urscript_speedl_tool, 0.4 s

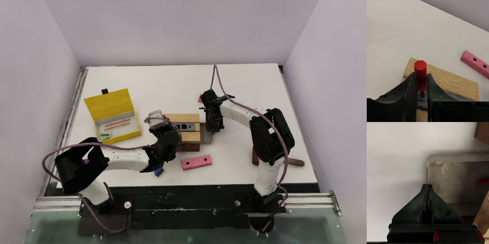R 130 907 500, 0 97 26, -100 -1 1, 2. L -79 787 487, -17 9 98, 92 -34 20, 13. Camera 944, 0 85 52, 100 0 0

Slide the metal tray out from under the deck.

speedl(in_tool([0.000, 0.000, 0.000, 0.00, 0.00, 0.00]), a=5) # right
rq_move(255) # right
speedl(in_tool([0.001, -0.002, 0.000, 0.00, 0.00, 0.00]), a=5) # left
rq_move(255) # left
